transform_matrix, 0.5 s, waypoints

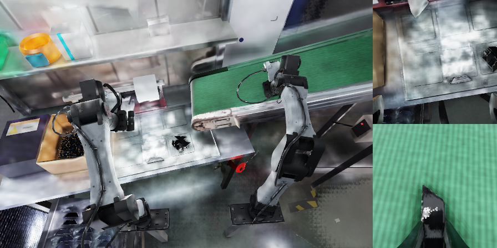R 456 -341 256, 65 -15 -74, 9 -96 27, 20. L 270 279 311, 46 2 -89, 3 -100 -1, 98. Camera -150 43 917, 55 -1 -83, -5 -100 -2
right matrix: 0.752 0.089 0.653 0.456 0.245 -0.958 -0.152 -0.341 0.612 0.274 -0.742 0.256; gripper: 0.020
left matrix: 0.885 0.030 0.464 0.270 0.023 -1.000 0.019 0.279 0.464 -0.006 -0.886 0.311; gripper: 0.098

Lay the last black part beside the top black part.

right matrix: 0.645 0.285 0.709 0.401 0.330 -0.941 0.078 -0.168 0.689 0.183 -0.701 0.264; gripper: 0.013
left matrix: 0.885 0.030 0.464 0.270 0.024 -1.000 0.020 0.279 0.464 -0.006 -0.886 0.311
